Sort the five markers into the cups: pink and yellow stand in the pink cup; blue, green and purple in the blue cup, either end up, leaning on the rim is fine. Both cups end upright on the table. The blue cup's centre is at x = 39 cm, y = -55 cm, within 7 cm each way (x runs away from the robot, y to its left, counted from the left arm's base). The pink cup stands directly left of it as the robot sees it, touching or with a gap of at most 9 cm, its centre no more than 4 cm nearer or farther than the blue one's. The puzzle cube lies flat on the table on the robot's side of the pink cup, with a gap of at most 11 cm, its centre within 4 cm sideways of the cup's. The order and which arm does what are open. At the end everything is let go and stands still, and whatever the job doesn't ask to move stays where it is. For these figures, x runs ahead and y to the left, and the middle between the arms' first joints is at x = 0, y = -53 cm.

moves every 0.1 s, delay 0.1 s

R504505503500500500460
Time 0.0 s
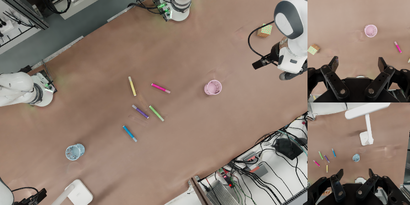C588 R371726163499599511412505453085e321679260 L609721301497600499412497452085e548680400

R508509506499499500460
R516519512498499499460
R524527517497499499473
R532537527496499498488
R537544536495498497500
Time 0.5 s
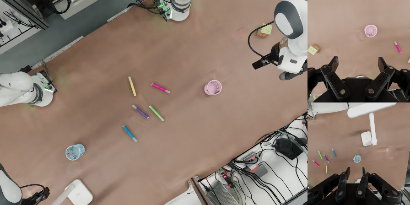C588 R377733165499599510413505450040e321679262 L609721301497600499412497452085e548680400

R541551543494498497500
R542555547494498497500
R543558548494498496500
R542558547494499496500
R542559546494499496500
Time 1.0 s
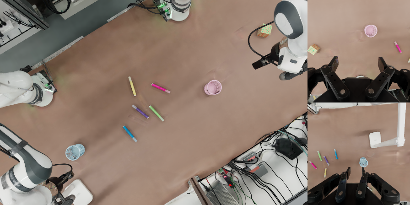C588 R398758180501600503417503445040e321678269 L609721301497600499412497452085e548680400

R542558544494499495500
R542558543494498495500
R542557542494498495500
R542558540494499496500
R543559538495499496500
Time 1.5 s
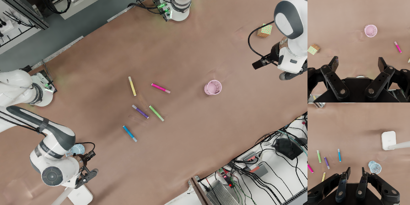C588 R414779195506600497419503441040e323678271 L609721301497600499412497452085e548680400

R545562534495498497500
R545564531494498498500
R545566529494498498500
R546567529494497498500
R546569528494497497500
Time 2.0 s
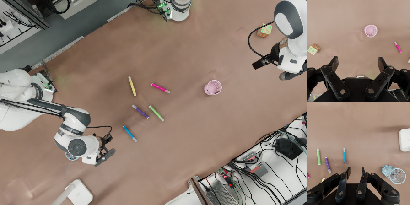C588 R430803209509599490422501438040e333681265 L609721301497600499412497452085e548680400

R546569528495497497500
R543568526496498497500
R541565523497499498500
R535556514498499498500
R531549507
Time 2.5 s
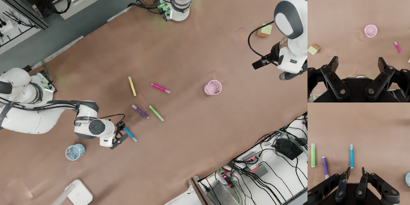C588 R443829221512598486424500435040e349689254 L609721301497600499412497452085e548680400

R523536500
R517526497
R512513495498501498500
R509504495497501498500
R507498495497501498500
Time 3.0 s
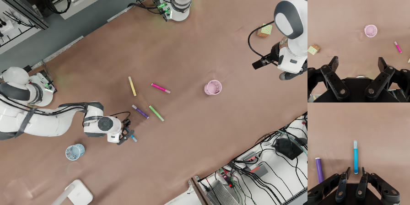C588 R447841222512598486424500435040e358696250 L609721301497600499412497452085e548680400

R506496496
R506496497
R506496497
R504497497
R503498498
